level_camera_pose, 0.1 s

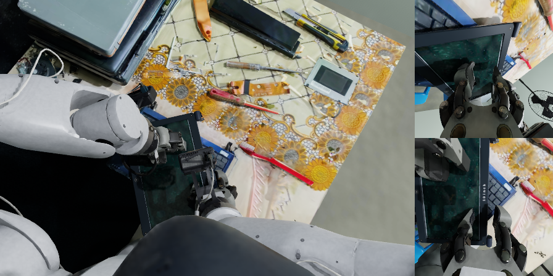R 1 799 123, -15 80 58, 97 0 25, 42. L -75 791 199, 36 93 7, 91 -37 19, 37. Camera 843, 0 96 27, 100 0 0
R500700281485580558597500525042 L481698300536593507591463519037

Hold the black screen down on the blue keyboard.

R500700280484580557597501526000
